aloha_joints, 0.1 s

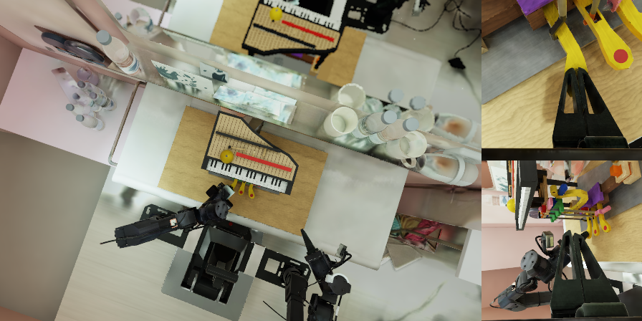R joints -1 62 -65 22 44 65, 234 -215 303, 69 67 -28, -5 -35 -94, 0. L joints -53 94 -63 16 22 -17, 275 70 128, 63 -30 -71, -44 -90 -1, 0. Camera 329 46 1296, 6 2 -100, 36 -93 0
[-0.932, 1.634, -1.095, 0.279, 0.378, -0.304, 0.00, -0.025, 1.088, -1.139, 0.387, 0.766, 1.126, 0.00]

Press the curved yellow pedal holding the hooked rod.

[-0.950, 1.634, -1.172, 0.347, 0.392, -0.315, 0.00, -0.025, 1.088, -1.139, 0.387, 0.766, 1.126, 0.00]
